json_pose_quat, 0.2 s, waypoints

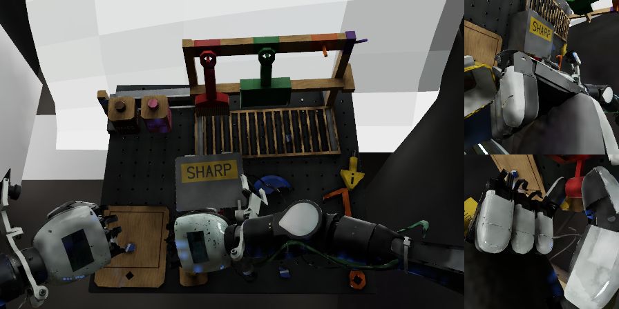R 355 29 47, -26 -2 -97, 5 -100 1, 17, tips 52 99 72, 53 57 77, 28 80 14, 41 79 -2, 54 79 -14. L 340 235 151, 0 1 -100, 42 -91 -1, 46, tips 38 -110 75, 38 -37 78, 23 -73 15, 37 -72 0, 53 -72 -12. Camera 147 -12 851, 43 0 -90, -4 -100 -2
{"right": {"position": [0.355, 0.029, 0.047], "rotation": [0.009, 0.991, 0.025, -0.131], "gripper": 0.017, "thumb": [0.052, 0.099, 0.072], "index": [0.053, 0.057, 0.077], "middle": [0.028, 0.080, 0.014], "ring": [0.041, 0.079, -0.002], "little": [0.054, 0.079, -0.014]}, "left": {"position": [0.340, 0.235, 0.151], "rotation": [0.005, -0.977, -0.215, -0.002], "gripper": 0.046, "thumb": [0.038, -0.110, 0.075], "index": [0.038, -0.037, 0.078], "middle": [0.023, -0.073, 0.015], "ring": [0.037, -0.072, 0.000], "little": [0.053, -0.072, -0.012]}}

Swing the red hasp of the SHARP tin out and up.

{"right": {"position": [0.352, 0.028, 0.063], "rotation": [0.009, 0.987, 0.029, -0.155], "gripper": 0.000}, "left": {"position": [0.340, 0.236, 0.151], "rotation": [0.002, -0.977, -0.213, -0.002], "gripper": 0.000}}
